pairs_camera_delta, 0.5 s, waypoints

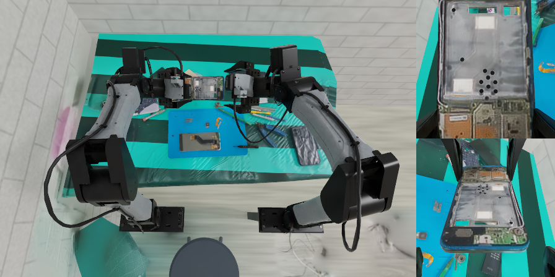R 61 -151 696, -79 -10 60, -1 -99 -17, 97. L -66 -160 737, 78 -13 62, 1 98 18, 73. Camera 824, 1 -30 -95

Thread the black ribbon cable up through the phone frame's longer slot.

R: position x=+9 y=+33 z=+31 rotation rx=-16.4 ry=+17.0 rz=+2.2 grip=-19 | L: position x=-108 y=+77 z=+3 rotation rx=-17.2 ry=-13.4 rz=-19.0 grip=-13
